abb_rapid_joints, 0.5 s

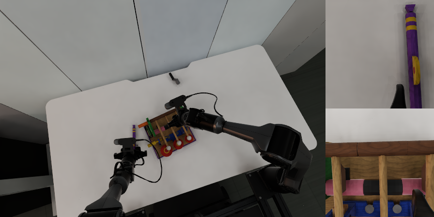R joints 36 126 -84 -14 42 45, 367 -26 123, 29 3 -96, 11 -99 0, 31. L joints -21 110 -29 -4 -14 3, 319 228 51, 49 -14 -86, -25 -97 1, 37. Camera 197 119 916, 29 -10 -95, -33 -94 0
T_ROB_R: MoveAbsJ [36.2,126.2,-84.4,-13.6,42.3,45.0], vmax, fine, tool0;
T_ROB_R: g_MoveTo 30.8;
T_ROB_L: MoveAbsJ [-20.8,109.5,-29.0,-3.6,-13.6,2.7], vmax, fine, tool0;
T_ROB_L: g_MoveTo 36.6;

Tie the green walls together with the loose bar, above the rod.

T_ROB_R: g_MoveTo 31.2;
T_ROB_L: MoveAbsJ [-21.8,112.3,-30.3,-6.5,-14.9,5.0], vmax, fine, tool0;
T_ROB_L: g_MoveTo 36.9;
